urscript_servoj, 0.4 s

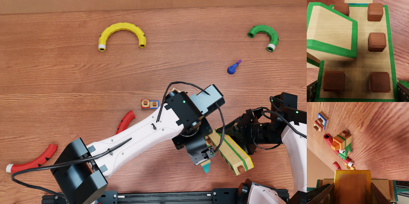R joints -16 72 42 -67 -47 29, 186 -176 137, 13 73 -67, -71 -41 -58, 31. L joints -57 105 88 -63 10 99, 182 -85 146, -6 -23 -97, -39 90 -19, 63. Camera 19 24 908, 34 1 -94, -2 -100 -1
servoj([-0.2862, 1.2582, 0.7316, -1.1722, -0.8265, 0.5044]) # right
rq_move(168) # right
servoj([-0.9922, 1.8371, 1.5323, -1.1024, 0.1832, 1.7341]) # left
rq_move(79) # left

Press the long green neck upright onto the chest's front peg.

servoj([-0.2862, 1.2601, 0.7321, -1.1744, -0.8267, 0.5032]) # right
rq_move(255) # right
servoj([-0.9948, 1.8347, 1.5227, -1.0756, 0.1769, 1.7233]) # left
rq_move(193) # left
